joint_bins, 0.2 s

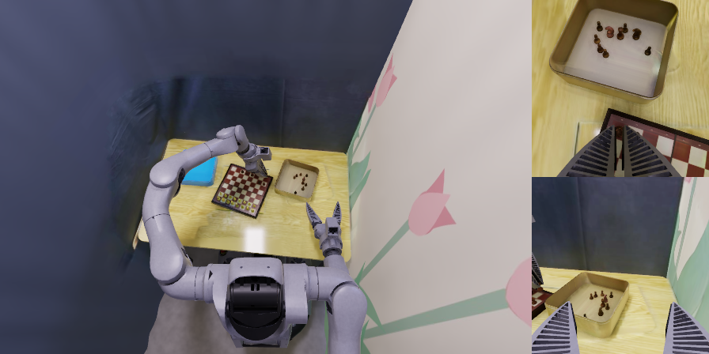R joints -144 4 8 -167 4 -23 7, 354 -258 172, 93 0 -36, 1 -100 1, 119. L joints -19 27 101 -78 -38 38 -57, 554 -10 73, -3 -35 -94, -100 6 0, 8. Camera -95 -33 1272, 47 1 -88, 0 -100 -1

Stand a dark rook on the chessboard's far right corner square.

128 128 128 128 128 128 128 253 131 127 129 131 129 126 130 7
